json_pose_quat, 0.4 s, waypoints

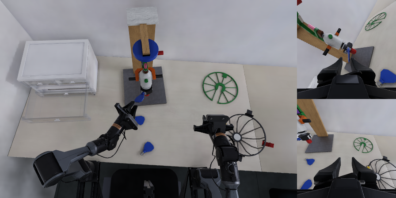R 243 -278 282, 78 4 -62, 8 -100 3, 31. L 302 72 225, 88 -43 -19, -41 -49 -77, 22. Camera -6 -3 1088, 37 0 -93, 6 -100 2
{"right": {"position": [0.243, -0.278, 0.282], "rotation": [0.004, -0.900, -0.040, -0.435], "gripper": 0.031}, "left": {"position": [0.302, 0.072, 0.225], "rotation": [0.143, -0.601, 0.485, -0.619], "gripper": 0.022}}

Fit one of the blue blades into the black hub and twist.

{"left": {"position": [0.297, 0.076, 0.220], "rotation": [0.137, -0.607, 0.488, -0.613]}}
